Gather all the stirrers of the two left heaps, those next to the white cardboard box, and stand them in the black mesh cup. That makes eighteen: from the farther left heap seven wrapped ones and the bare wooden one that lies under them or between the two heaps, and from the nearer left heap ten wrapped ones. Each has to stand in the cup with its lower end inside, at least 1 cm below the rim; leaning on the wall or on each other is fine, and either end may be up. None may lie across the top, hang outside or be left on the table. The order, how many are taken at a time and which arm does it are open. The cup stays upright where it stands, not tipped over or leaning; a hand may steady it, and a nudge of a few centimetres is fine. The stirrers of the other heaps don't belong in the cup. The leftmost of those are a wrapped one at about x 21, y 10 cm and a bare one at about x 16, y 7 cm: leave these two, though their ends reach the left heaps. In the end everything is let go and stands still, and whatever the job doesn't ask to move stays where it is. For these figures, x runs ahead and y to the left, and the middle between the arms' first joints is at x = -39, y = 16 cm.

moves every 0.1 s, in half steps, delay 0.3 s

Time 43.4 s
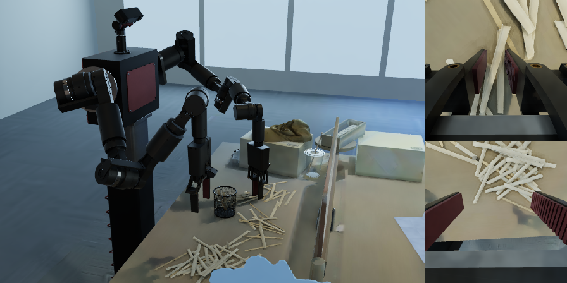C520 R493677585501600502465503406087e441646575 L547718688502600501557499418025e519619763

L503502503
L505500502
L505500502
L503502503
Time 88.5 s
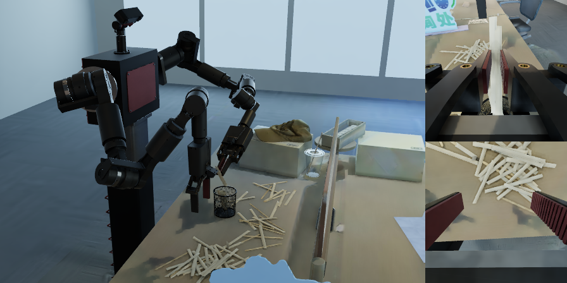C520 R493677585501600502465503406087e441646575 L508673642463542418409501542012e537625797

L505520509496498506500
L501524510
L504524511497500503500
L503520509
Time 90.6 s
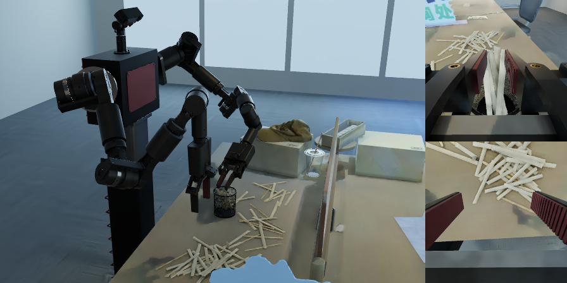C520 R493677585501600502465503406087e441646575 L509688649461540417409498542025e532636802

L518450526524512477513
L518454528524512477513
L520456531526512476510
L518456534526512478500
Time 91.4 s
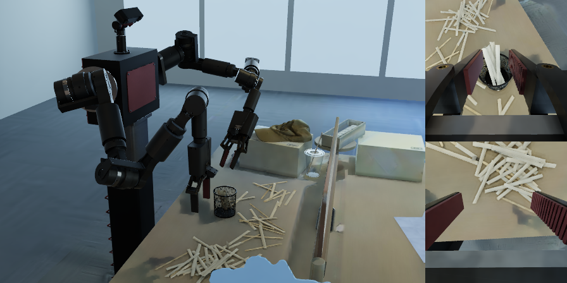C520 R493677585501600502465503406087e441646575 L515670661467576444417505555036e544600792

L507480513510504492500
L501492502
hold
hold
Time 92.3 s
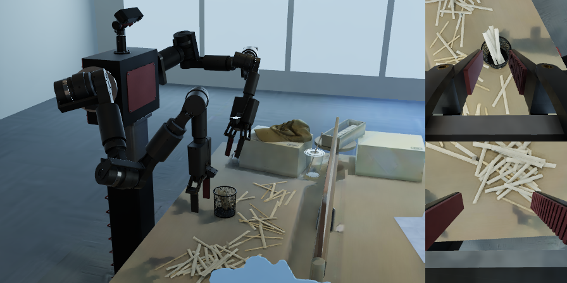C520 R493677585501600502465503406087e441646575 L520668666476588459421507561036e540592782

L508662546538512476500e420580418
L498640554537512479500e419574431
L489604553530510483500e429558449
L487562534519506489500e454536472
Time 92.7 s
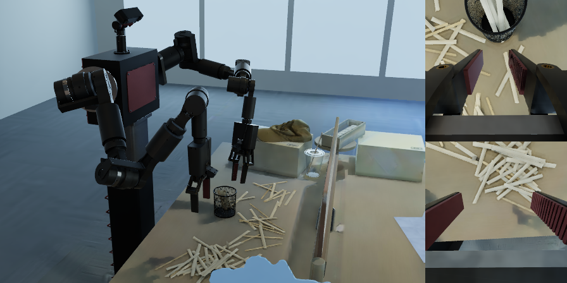C520 R493677585501600502465503406087e441646575 L526700672491598483427505568036e529604768

L492524513508504497500e478514486
L496504501
hold
hold
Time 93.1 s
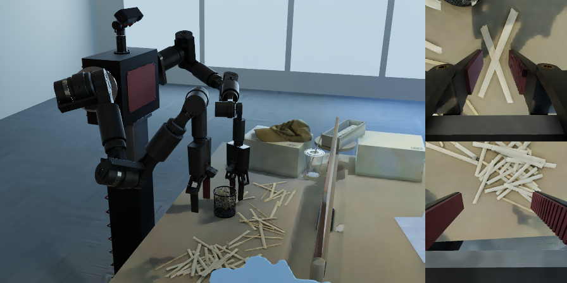C520 R493677585501600502465503406087e441646575 L524716680499600499432500573036e518614760

hold
L503504501500502500500
L504506501499504498500
L504506501500504500500
L504504501500504500500
L502504499
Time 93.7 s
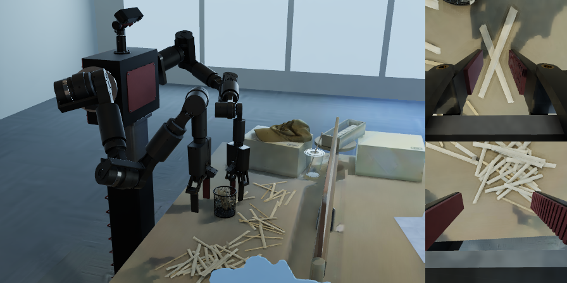C520 R493677585501600502465503406087e441646575 L525716680500600499432500574036e518614760

L499504498
L500504500
L500506500
L500506500e501490496
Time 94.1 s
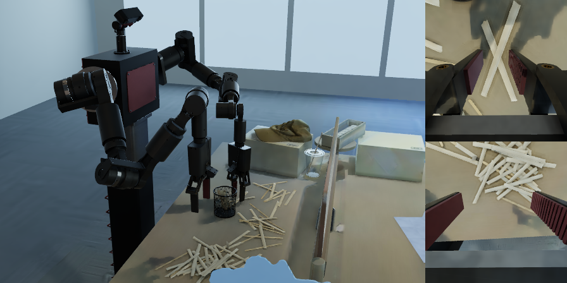C520 R493677585501600502465503406087e441646575 L526716680500600499434501575036e518614760

L500504500e501488496
L501504502
L502504499
L502506499
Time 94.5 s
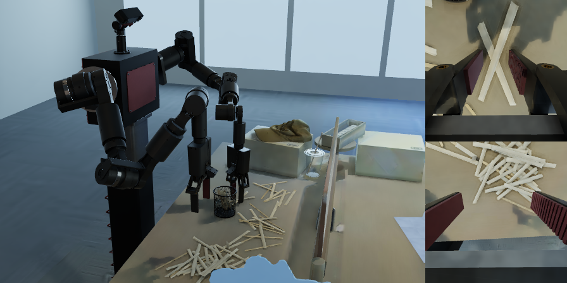C520 R493677585501600502465503406087e441646575 L525718680499600499434500575036e517614759

L500504500
L500502500500500500495
L500502500500500500495
L497500499500500500495
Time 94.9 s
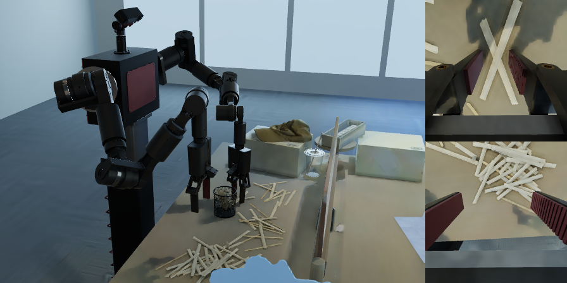C520 R493677585501600502465503406087e441646575 L526718680500600499434500575036e518614759

L499500498500500500492
L500500500500500500495
L500500500500500500492e503486497
L502500499500500500492e503486497
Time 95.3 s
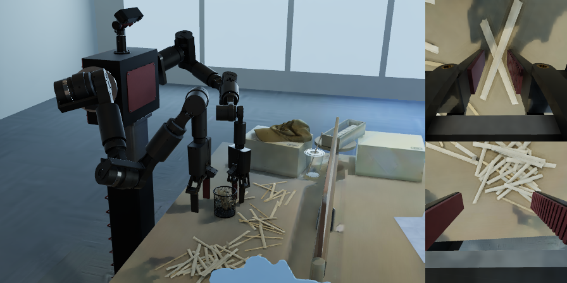C520 R493677585501600502465503406087e441646575 L526718680500600499434501575029e518613759

L502500499500500500495
L501500502500500500492
L498500501500500500493
L498502501500500500493
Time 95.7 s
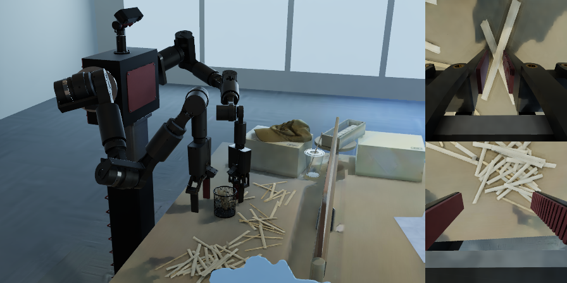C520 R493677585501600502465503406087e441646575 L527718680500600499434501575017e518612759

L500502500500500500495
L501502502500500500495
L498502501500500500495
L500502500500500500495
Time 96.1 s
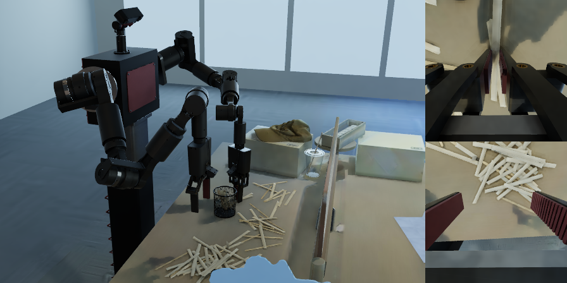C520 R493677585501600502465503406087e441646575 L526718680500600499434501575007e518612759

L498502501500500500495
L498500501500500500495
L501482502501500502506
L501466502
L501440502
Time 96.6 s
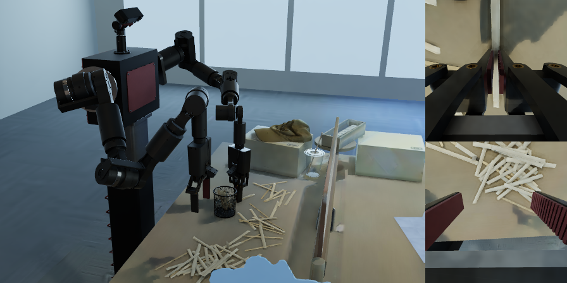C520 R493677585501600502465503406087e441646575 L526718680500600499434501575006e519611759

L501414497
L497404486496498501500
L492402477493494505500
L479412459486486509500
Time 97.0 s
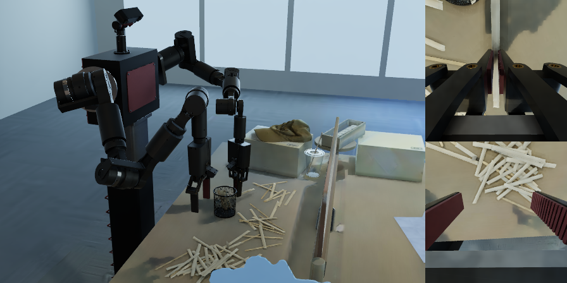C520 R493677585501600502465503406087e441646575 L526708680499600499434500575006e521607760

L471422440479478514500
L469426435476478517500
L469426435476478517500
L467426435478478516500
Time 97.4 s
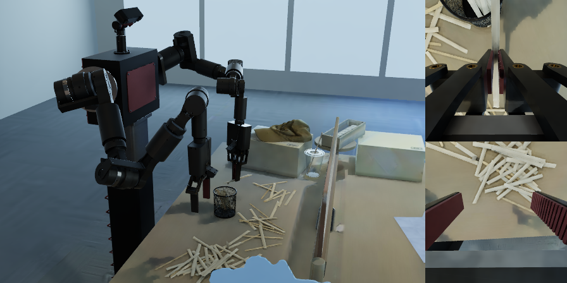C520 R493677585501600502465503406087e441646575 L522689672493599490426502567006e525599761

L467426435478478516500
L467426435478478516500
L467428435478480516500
L471438447474486516500
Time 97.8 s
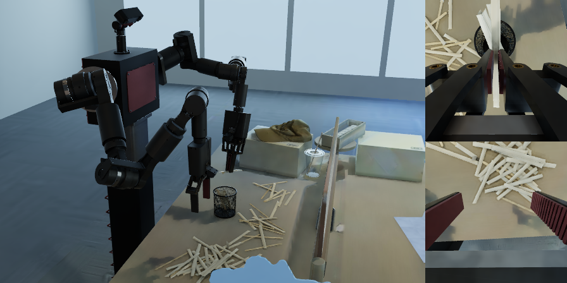C520 R493677585501600502465503406087e441646575 L516676660486595473416503554006e528596764

L477450459472490516500
L486460473470496517500
L490470482467500516500
L492474484469500515500
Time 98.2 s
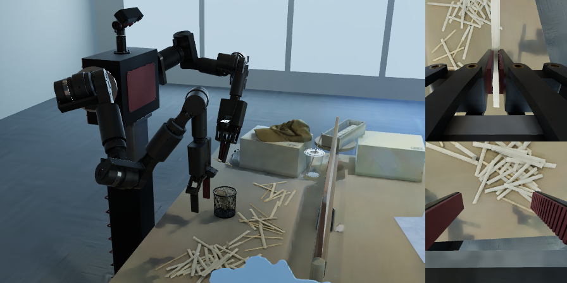C520 R493677585501600502465503406087e441646575 L508660646478585451409500541006e532597770

L491476486471500514500
L495486493484500508500
hold
hold
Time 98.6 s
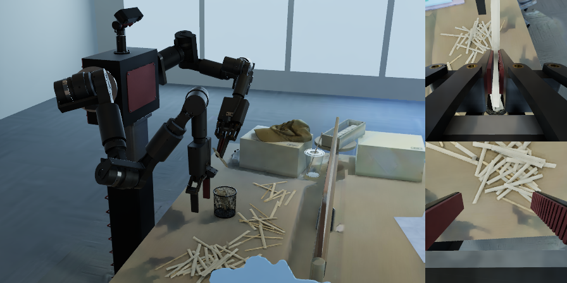C520 R493677585501600502465503406087e441646575 L506653641470568433409501541006e538604780

L496502501
L496502499
hold
hold
hold
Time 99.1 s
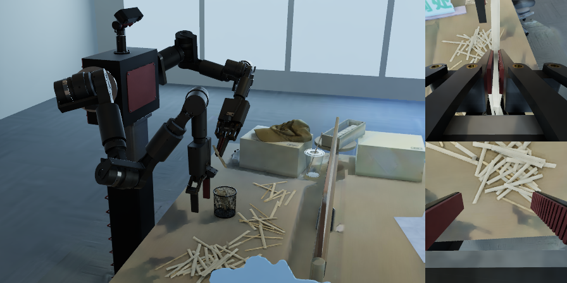C520 R493677585501600502465503406087e441646575 L506653642469566432409500541006e539608783

L500512500499500503500
L500524500497500503500
L501522502
L498524501496500501500
L500526500
L501524502497500503500
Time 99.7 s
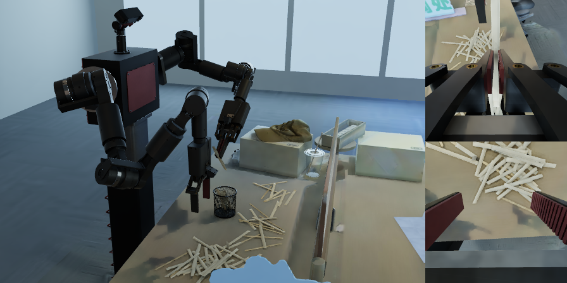C520 R493677585501600502465503406087e441646575 L506656642468565431409499541006e538610784

L500526500
L498530501496498501500
L498524501
L501526502497500503500
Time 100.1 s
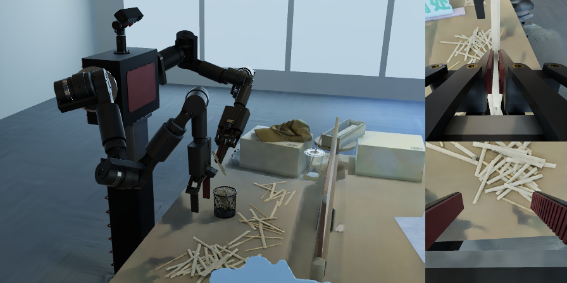C520 R493677585501600502465503406087e441646575 L506661641468563429409500542006e538614786

L500528500
L501524502499500503500
L501524502496500501500
L501528504496500501500
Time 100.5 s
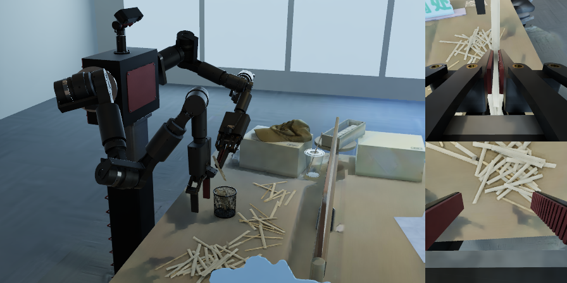C520 R493677585501600502465503406087e441646575 L507665641468561427409501541006e537618788

L499524504497500503500
L502522506
L503526508497498503500
L503522508
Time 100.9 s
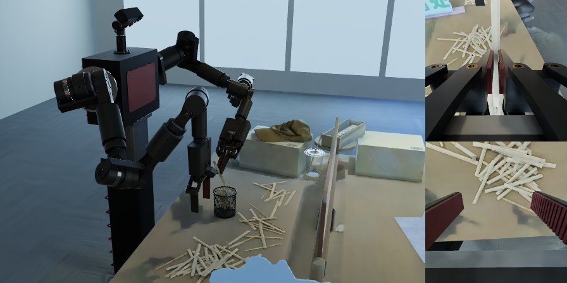C520 R493677585501600502465503406087e441646575 L507670642467559426409501542006e536622790

L504524511496500501500
L504524511494500502500
L506522511
L504522511497500503500
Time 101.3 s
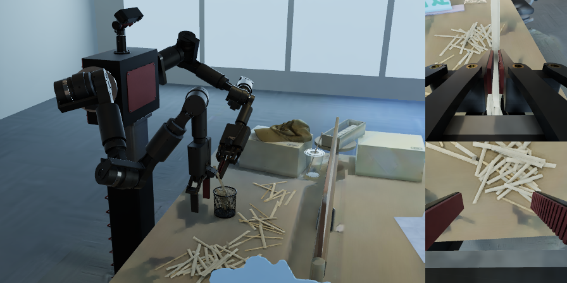C520 R493677585501600502465503406087e441646575 L507675643466556424409501542006e535627793

L506524511
L505520509497498503500
L503522509
L507526513
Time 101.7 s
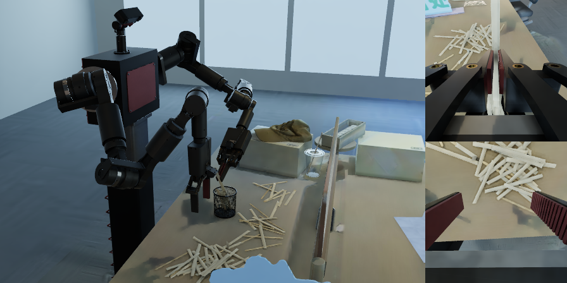C520 R493677585501600502465503406087e441646575 L508680646465553423409501542006e534631796

L504522511
L503522509
L505524509
L503520508
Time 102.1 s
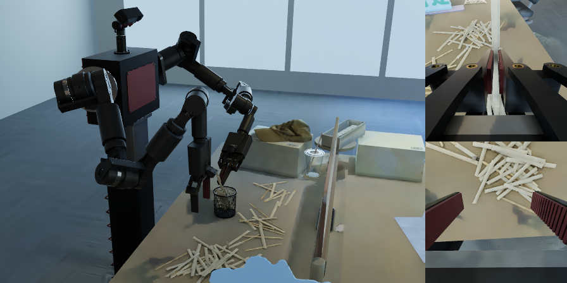C520 R493677585501600502465503406087e441646575 L508685648465552422409500541006e533634799

L501508504500500500515
L501502502500500500515
L500500500500500500512
hold
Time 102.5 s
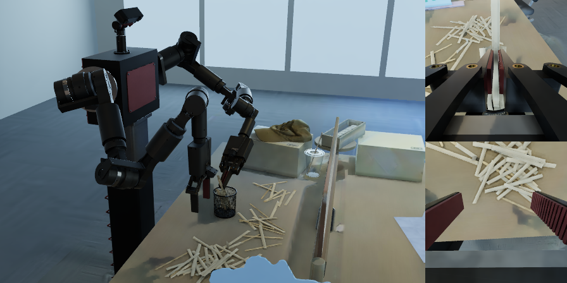C520 R493677585501600502465503406087e441646575 L510688649465552422409500541007e532636800

hold
hold
hold
L505482507507504495500
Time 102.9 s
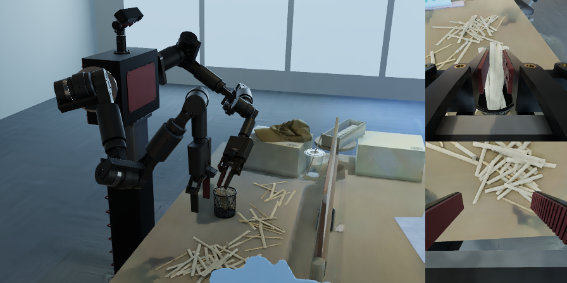C520 R493677585501600502465503406087e441646575 L510688649465552422409501541019e533635800

L507464513514506491500
L519442525520510484523
L532432537524512479523
L548434547527512476516
L557440552527514476500
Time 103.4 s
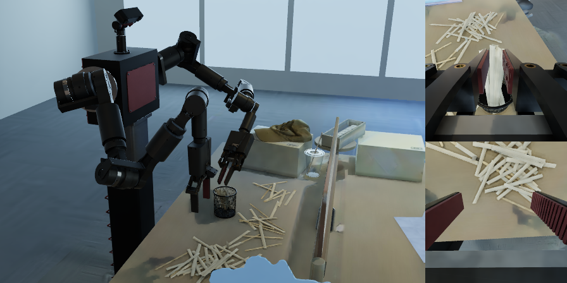C520 R493677585501600502465503406087e441646575 L511683653465562429411500545025e536627797

L561444553528514477500
L562444555529512479500
L559446553527512480500
L556448550527512480500
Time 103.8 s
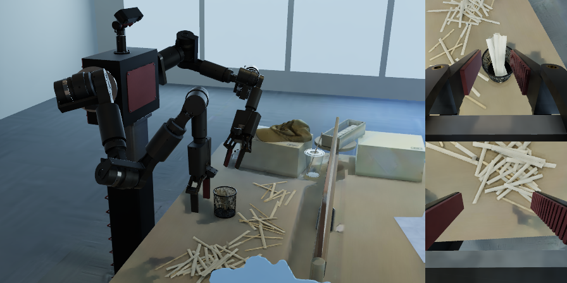C520 R493677585501600502465503406087e441646575 L521671664471580448416504554040e542608791

L544458540520508484500
L530468525515506488500
L515486514508502493500
L503494501
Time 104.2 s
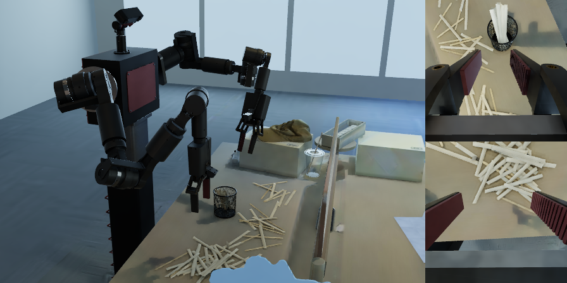C520 R493677585501600502465503406087e441646575 L533660675479591465421505561040e541594784

L500500500
hold
hold
L519524506504496499500e500512500
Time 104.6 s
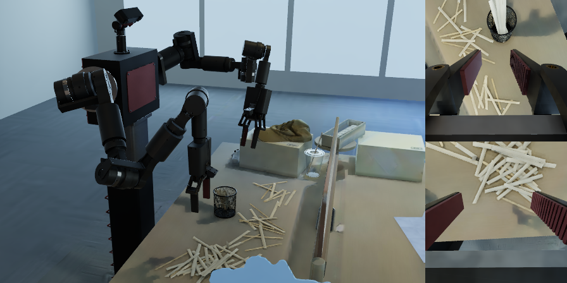C520 R493677585501600502465503406087e441646575 L535659677481593470422505563040e540591782

L563590529513486495500e497544499
L607668564524474489500e492582501
L624716605533468486500e485606505
L611724635538470487500e477608508
L580692637534478488500e476594511
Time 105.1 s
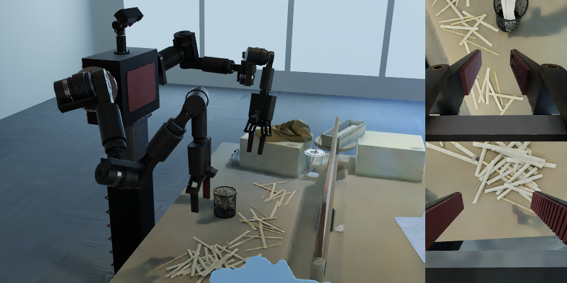C520 R493677585501600502465503406087e441646575 L548676683489596476416504554040e539599782

L543624599523486492500e482562510
L513552544510494499500e491524503
L500510506
hold
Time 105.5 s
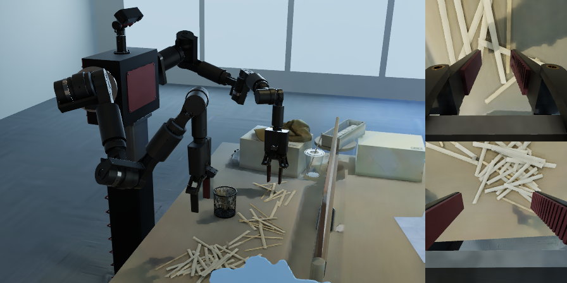C520 R493677585501600502465503406087e441646575 L566714709500600499408500539040e536615783

hold
hold
hold
L499500498500502500495
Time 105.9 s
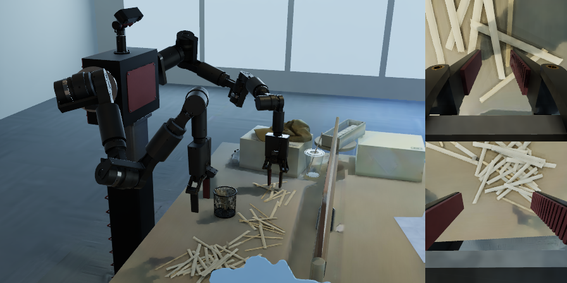C520 R493677585501600502465503406087e441646575 L567715710500600499408500539040e535618783

L497502499500502500495
L497500499500502500495
L499500498500502500495
L499500498500502500495
L497500497500502500495
L497502499500502500495
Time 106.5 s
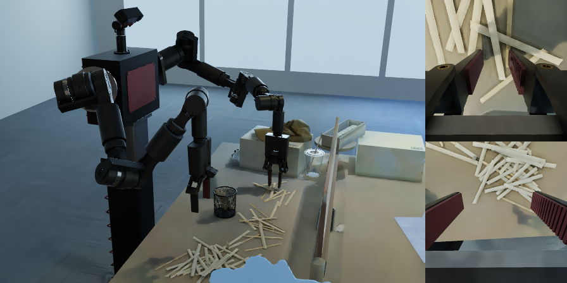C520 R493677585501600502465503406087e441646575 L566715709500600499408500540034e535618783

L499502498500502500495
L499500498
L497500497500504500500
L497502499
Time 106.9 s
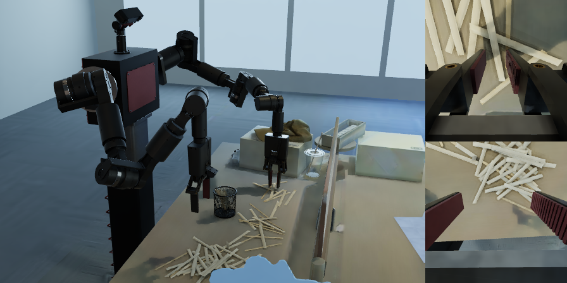C520 R493677585501600502465503406087e441646575 L566716709499600499409500541025e535618783

L500504500
L499506498
L499506498
L500504500
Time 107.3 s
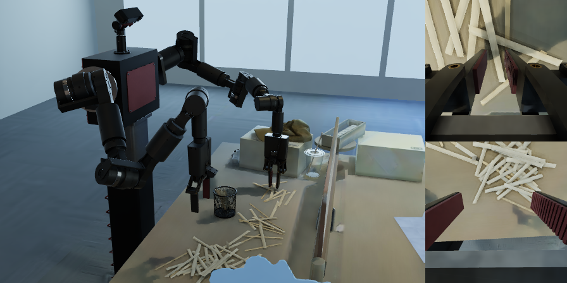C520 R493677585501600502465503406087e441646575 L566716708500600499409500542025e535618783

L500504500
L500506500
L500504500
L500504500500500500495
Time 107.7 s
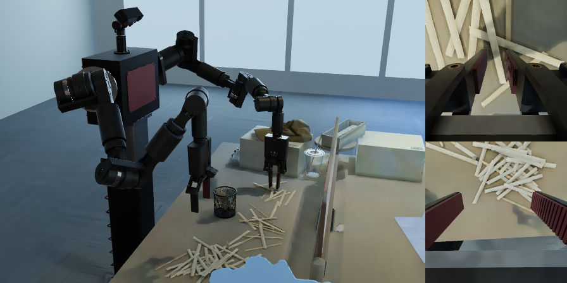C520 R493677585501600502465503406087e441646575 L566716708500600499409500542025e535618782

L500506500500500500495
L500504500502500499495
L500500500502500499495
L497500499500500500495
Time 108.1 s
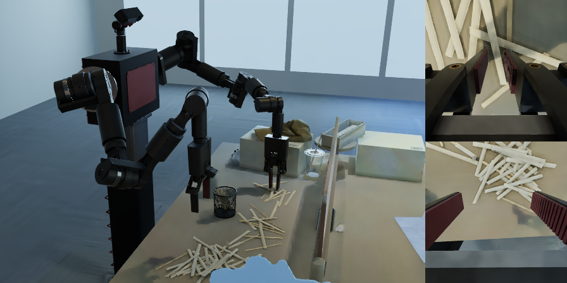C520 R493677585501600502465503406087e441646575 L566717708500600499409500542021e534618782

L500500500500500500495
L500502500500502500495
L500502500500502500495
L500502500500500500495
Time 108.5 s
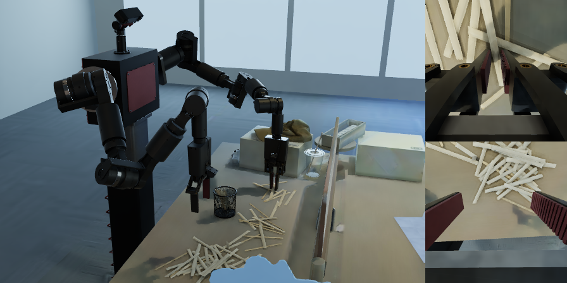C520 R493677585501600502465503406087e441646575 L566718708500600499409500542014e534618781

L500500500500500500495
L500500500500500500495
hold
L500502500500500500508
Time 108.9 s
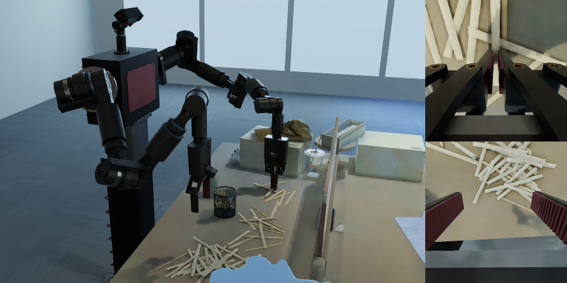C520 R493677585501600502465503406087e441646575 L566718708500600499410500543006e534618781

hold
L496482495
L493462492498500501500
L470450468485500505500
L449446446474500511500
L439444436471500514500
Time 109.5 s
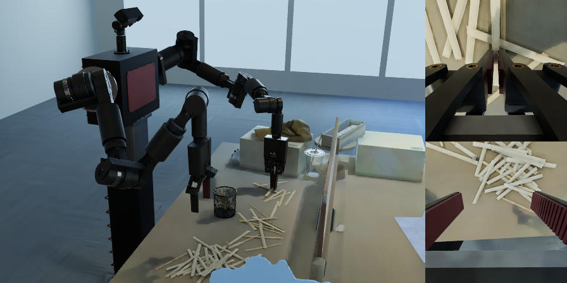C520 R493677585501600502465503406087e441646575 L565716708500600499409500542006e534618782

L438444433471500514500
L437444431470500513500
L436444431469498513500
L434444432469500515500
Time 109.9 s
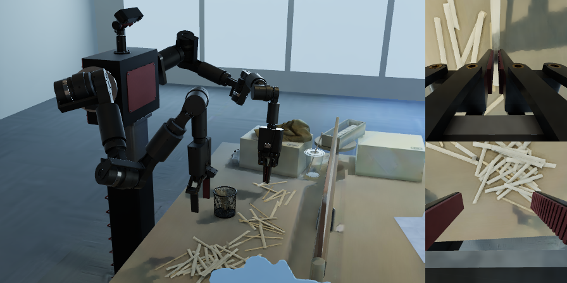C520 R493677585501600502465503406087e441646575 L554704696492598482409500542006e538618789

L434444434471500514500
L436444433470500513500
L434444432470500513500
L437446435471500514500
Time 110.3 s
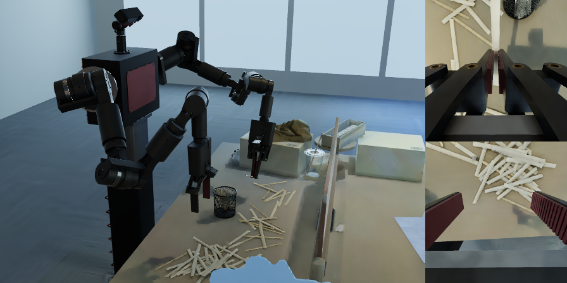C520 R493677585501600502465503406087e441646575 L539691679481589458409500541006e539622795

L440448438469500515500
L454462455475500513500
L465474468482500509500
L483486483491500505500
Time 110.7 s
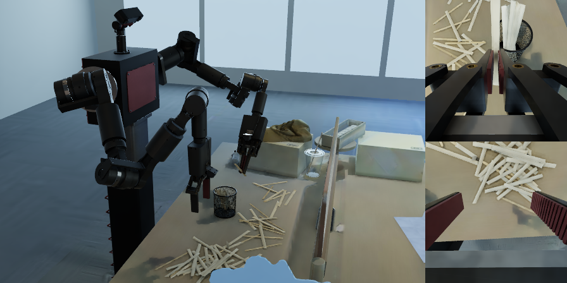C520 R493677585501600502465503406087e441646575 L528680667474577442409501541006e538626797

L494498496
hold
hold
hold
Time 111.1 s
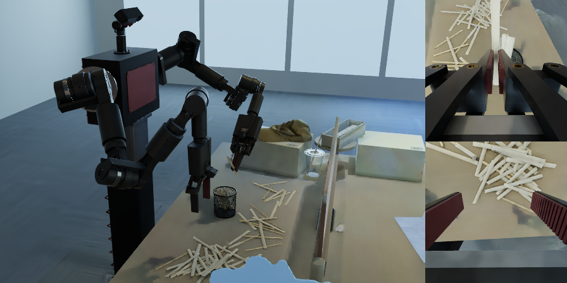C520 R493677585501600502465503406087e441646575 L522676661470568434409500541006e536630798

L476506474e496496482
L433522430e487488445
L424526423e483486438
L456512460e491492467
L488504491
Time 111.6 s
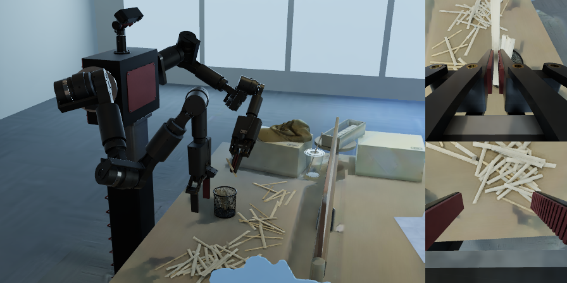C520 R493677585501600502465503406087e441646575 L516678654470568433408499540006e535630795

hold
hold
hold
L501512502
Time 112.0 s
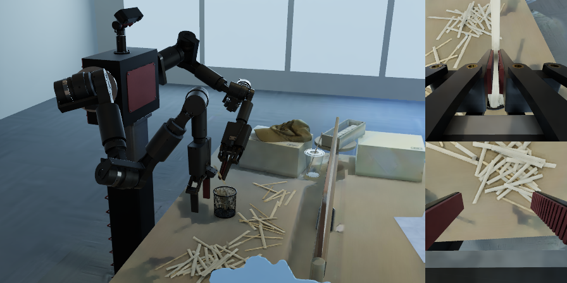C520 R493677585501600502465503406087e441646575 L509680649469568434409500542006e533629789

L501524504
L503518501
L501522504
L501526504
L501524504
L502524506
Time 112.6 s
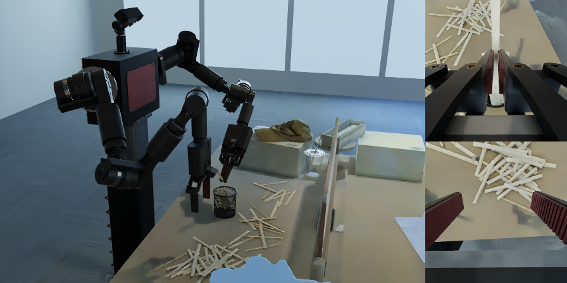C520 R493677585501600502465503406087e441646575 L511683649470568433409500541006e532630790

L502526506
L502524506
L502522506
L503526508
